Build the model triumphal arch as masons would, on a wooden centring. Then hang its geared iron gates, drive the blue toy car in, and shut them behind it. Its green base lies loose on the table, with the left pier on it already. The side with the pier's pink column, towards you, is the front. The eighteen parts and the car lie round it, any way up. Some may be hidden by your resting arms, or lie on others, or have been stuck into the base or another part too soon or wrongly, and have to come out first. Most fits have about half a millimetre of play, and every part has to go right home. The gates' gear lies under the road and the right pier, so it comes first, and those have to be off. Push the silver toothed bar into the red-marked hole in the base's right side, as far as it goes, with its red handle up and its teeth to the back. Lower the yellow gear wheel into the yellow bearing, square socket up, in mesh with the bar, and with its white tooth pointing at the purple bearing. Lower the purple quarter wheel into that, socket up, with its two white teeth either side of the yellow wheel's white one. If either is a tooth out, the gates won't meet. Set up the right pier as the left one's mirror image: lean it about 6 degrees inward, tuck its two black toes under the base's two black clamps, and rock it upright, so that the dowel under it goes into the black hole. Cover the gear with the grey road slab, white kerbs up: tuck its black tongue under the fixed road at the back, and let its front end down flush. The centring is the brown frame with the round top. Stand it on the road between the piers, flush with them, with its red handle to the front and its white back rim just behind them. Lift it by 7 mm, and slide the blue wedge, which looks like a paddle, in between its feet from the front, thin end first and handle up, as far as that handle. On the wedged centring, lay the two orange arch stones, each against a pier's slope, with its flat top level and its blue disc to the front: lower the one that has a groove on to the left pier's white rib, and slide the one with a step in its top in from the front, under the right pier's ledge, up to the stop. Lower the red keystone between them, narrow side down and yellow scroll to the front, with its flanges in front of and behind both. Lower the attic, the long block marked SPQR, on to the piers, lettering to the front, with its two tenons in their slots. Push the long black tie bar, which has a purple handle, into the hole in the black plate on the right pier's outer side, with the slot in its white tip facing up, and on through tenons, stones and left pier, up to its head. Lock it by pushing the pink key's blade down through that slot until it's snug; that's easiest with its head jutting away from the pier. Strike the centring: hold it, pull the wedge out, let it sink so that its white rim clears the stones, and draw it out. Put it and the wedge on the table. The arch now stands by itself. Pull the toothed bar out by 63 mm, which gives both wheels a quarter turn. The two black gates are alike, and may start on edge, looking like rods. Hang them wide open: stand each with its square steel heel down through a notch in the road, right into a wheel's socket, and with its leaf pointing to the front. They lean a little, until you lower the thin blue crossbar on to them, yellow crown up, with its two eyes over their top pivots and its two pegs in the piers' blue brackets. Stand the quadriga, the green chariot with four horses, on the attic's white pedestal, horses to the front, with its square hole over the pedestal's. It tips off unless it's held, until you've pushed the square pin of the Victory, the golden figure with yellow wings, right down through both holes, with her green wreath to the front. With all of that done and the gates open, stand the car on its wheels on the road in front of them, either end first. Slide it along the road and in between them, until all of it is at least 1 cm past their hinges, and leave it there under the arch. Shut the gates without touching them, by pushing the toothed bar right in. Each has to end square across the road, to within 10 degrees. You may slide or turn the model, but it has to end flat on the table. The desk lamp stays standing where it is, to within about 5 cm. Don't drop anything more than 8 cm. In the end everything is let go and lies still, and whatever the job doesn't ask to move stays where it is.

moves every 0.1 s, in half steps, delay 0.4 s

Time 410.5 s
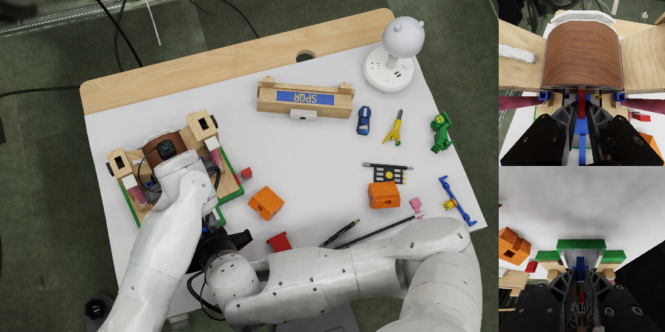C571 R473782312470575559411500455012e566707283 L460778336483592534589500545010e447719241

R493518505510498505490
R491516505510500505490
R491518505510500505490
R489518509510500505490
